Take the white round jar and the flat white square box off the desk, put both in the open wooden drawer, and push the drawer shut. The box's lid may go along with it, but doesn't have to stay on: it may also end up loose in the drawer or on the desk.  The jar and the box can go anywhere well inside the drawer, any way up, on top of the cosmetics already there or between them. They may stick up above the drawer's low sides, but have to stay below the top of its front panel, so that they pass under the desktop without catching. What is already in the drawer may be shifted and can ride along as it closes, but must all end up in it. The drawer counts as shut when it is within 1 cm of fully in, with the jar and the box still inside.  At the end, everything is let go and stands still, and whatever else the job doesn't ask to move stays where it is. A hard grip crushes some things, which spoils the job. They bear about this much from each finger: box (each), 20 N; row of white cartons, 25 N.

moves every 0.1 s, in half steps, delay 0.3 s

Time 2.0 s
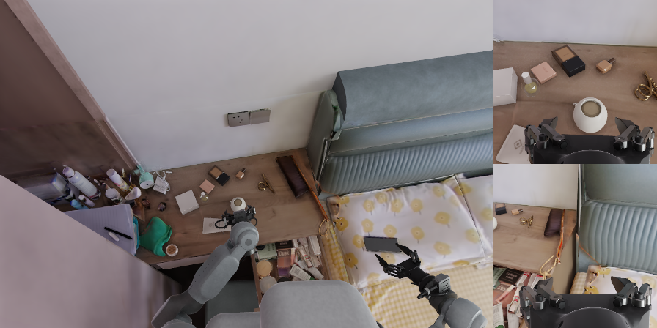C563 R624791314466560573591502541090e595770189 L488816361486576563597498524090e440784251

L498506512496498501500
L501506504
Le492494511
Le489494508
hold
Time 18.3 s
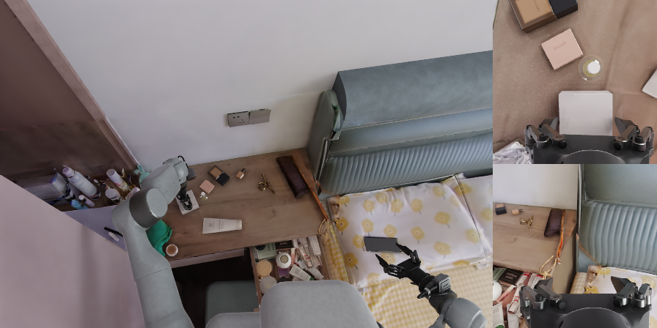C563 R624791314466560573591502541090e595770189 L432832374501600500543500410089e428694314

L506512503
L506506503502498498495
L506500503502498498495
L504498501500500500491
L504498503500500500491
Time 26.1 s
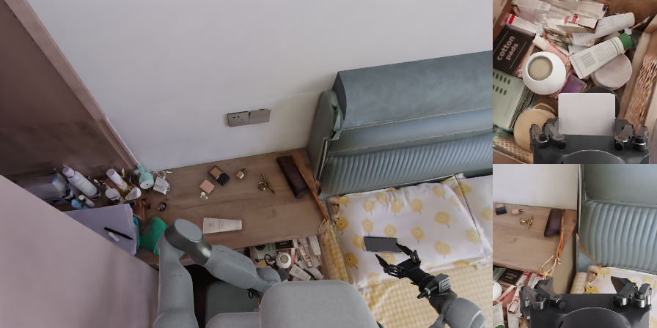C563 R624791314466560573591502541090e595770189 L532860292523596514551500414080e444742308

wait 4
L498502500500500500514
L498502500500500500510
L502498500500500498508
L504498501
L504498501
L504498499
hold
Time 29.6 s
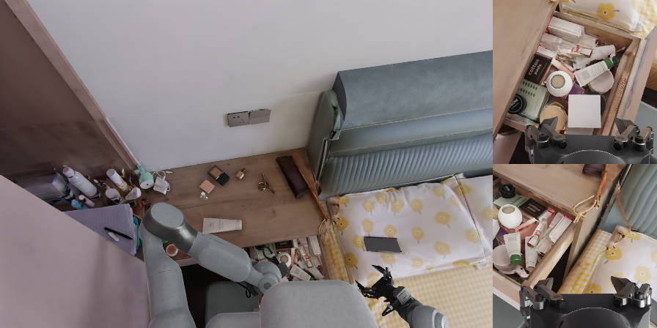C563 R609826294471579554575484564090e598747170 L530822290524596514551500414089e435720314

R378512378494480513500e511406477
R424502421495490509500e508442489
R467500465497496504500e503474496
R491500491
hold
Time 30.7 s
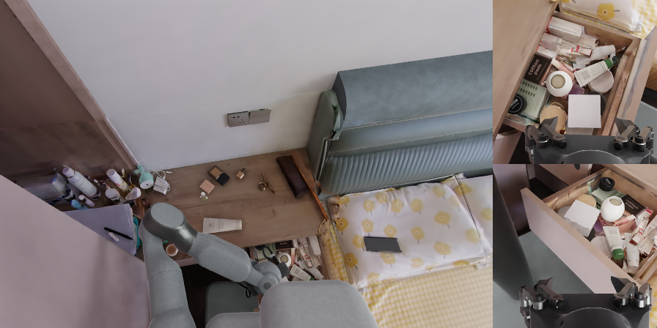C563 R573839259455579541557490582084e602718158 L530822290524596514551500414089e435720314

R498546528500500500460
R493538533500500502466
R494524544502502502482
R491512547504504503500
R491504549
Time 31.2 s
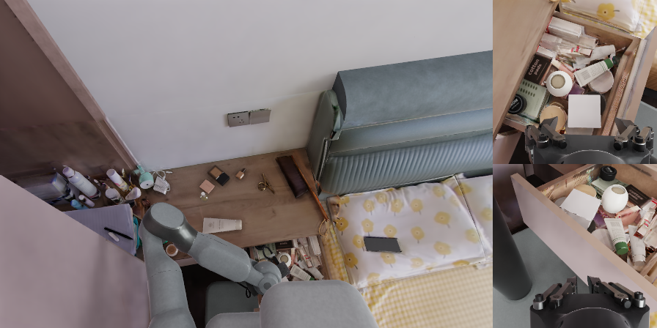C563 R572850263455579541557490582011e604728162 L530822290524596514551500414089e435720314

R491502549502504502500
R490500559504504503500
R488498567506504503500
R488492583508504503500
R488492585508504503500
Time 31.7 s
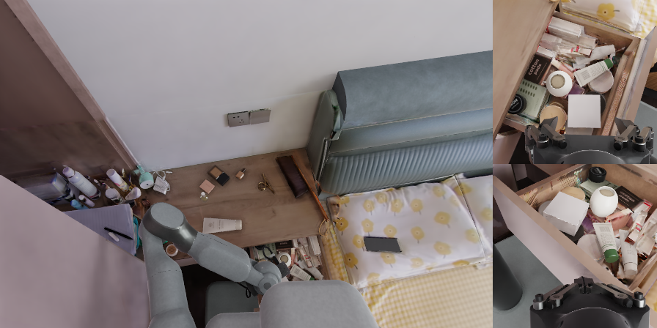C563 R571853273455579543559490580000e605737166 L530822290524596514551500414089e435720314

R488492585507504505500
R486492585505506505500
R488494585506506503500
R486492585508504503500
R486492583506504503500
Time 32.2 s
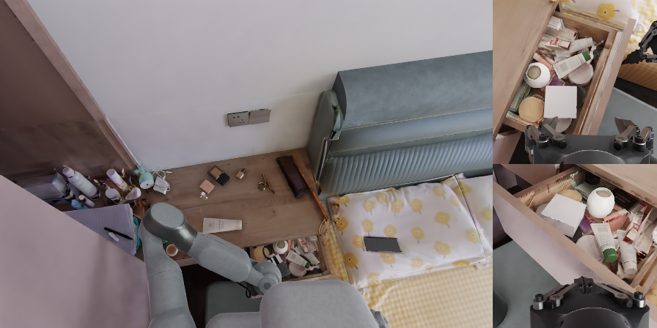C563 R568853288455576546562490578000e605749174 L530822290524596514551500414089e435720314

R486492583506504503500
R486492583507504505500
R488492583507506505500
R488494583506506503500
R486492583506506503500
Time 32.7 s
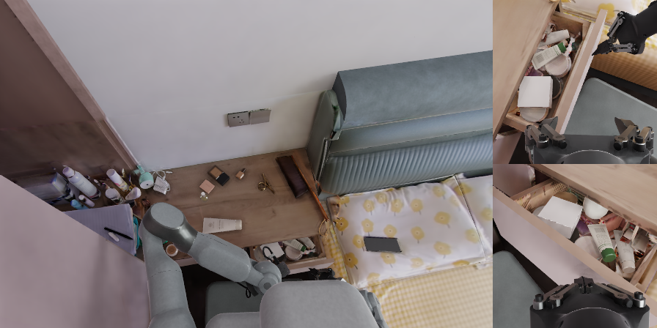C563 R564853308455574550566489575000e604762185 L530822290524596514551500414089e435720314

R487492577506504503500
R489492565506504503500
R492494553
R495496534
R496496528502502502500
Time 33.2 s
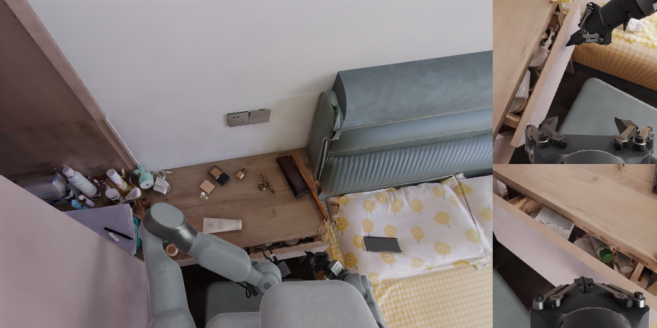C563 R561853326455571554569489572000e602771196 L530822290524596514551500414089e435720314

R496498526
R494496527
R494494525504502503500
R497494522
R497496520
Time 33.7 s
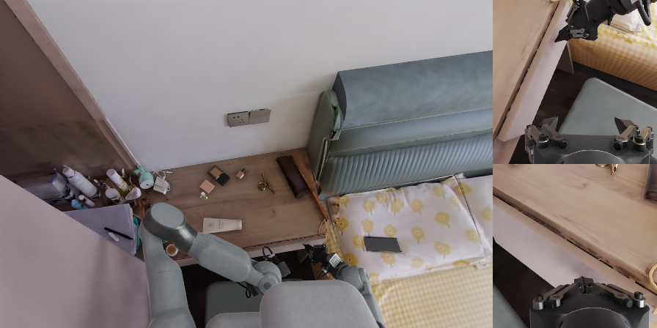C563 R560853333455570555570489571000e600775202 L530822290524596514551500414089e435720314

R497496518
R497496518
R498496516
R498494516
R498492516
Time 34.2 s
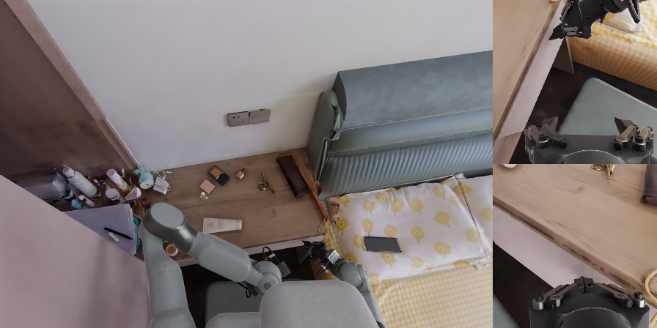C563 R560853336455570556570489570000e600776204 L530822290524596514551500414089e435720314

R500490516
R500490516
R500488516
R500488516
R500488516
R500488516
R500488516
R503480492
R508474469
R511470451502502500540
R512470445500502500540
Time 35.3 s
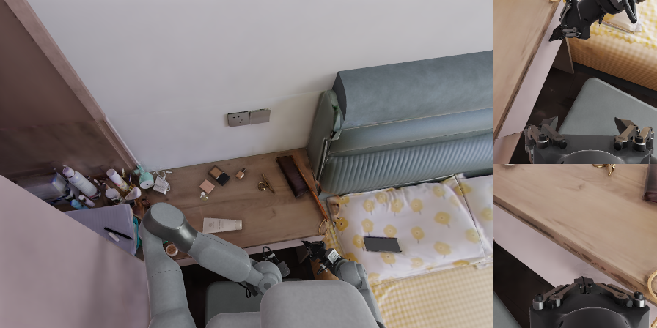C563 R559853336455570556570489570000e600776204 L530822290524596514551500414089e435720314

R508456455500502500540
R508450461500502500540
R507430463500500500540
R510416459498500500536
R507442477500500500520
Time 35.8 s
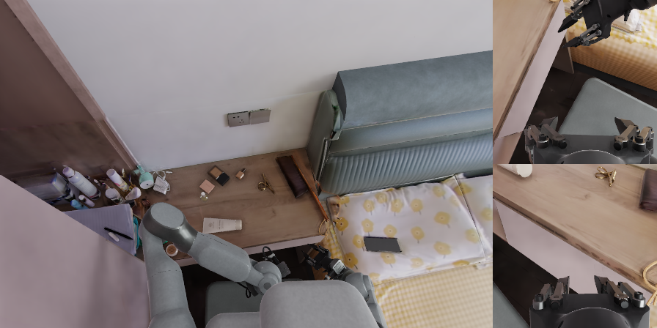C563 R561846327455569557571488569041e601770194 L530822290524596514551500414089e435720314

R503482492502500500508
hold
hold
hold
hold
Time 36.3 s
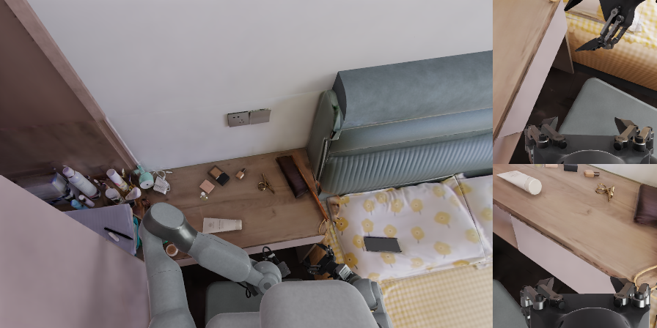C563 R562832320455569557571488570088e602763186 L530822290524596514551500414089e435720314

hold
hold
hold
hold
hold
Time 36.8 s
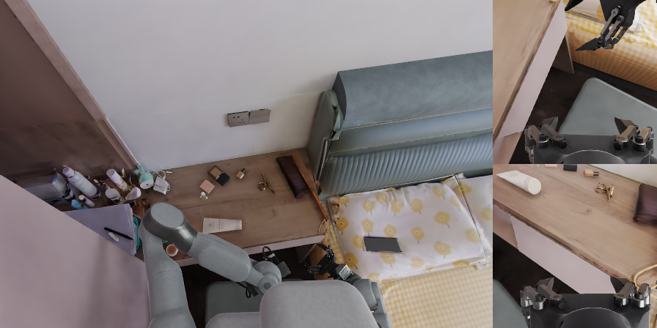C563 R562832320455569557571488569088e602763186 L530822290524596514551500414089e435720314

hold
hold
hold
hold
hold
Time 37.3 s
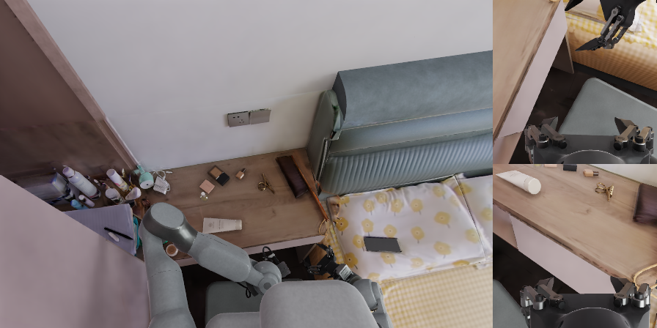C563 R562832320455569557571488569088e602763186 L530822290524596514551500414089e435720314

hold
hold
hold
hold
hold
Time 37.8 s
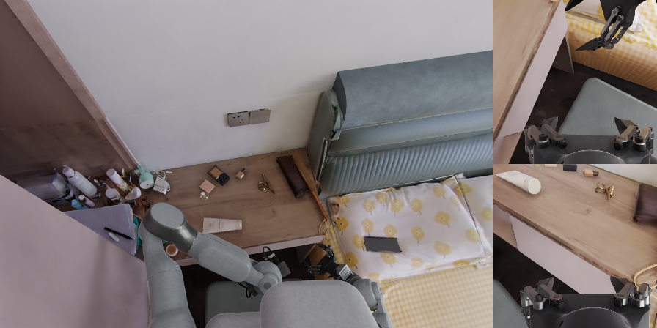C563 R562832320455569557571488569088e602763186 L530822290524596514551500414089e435720314

done
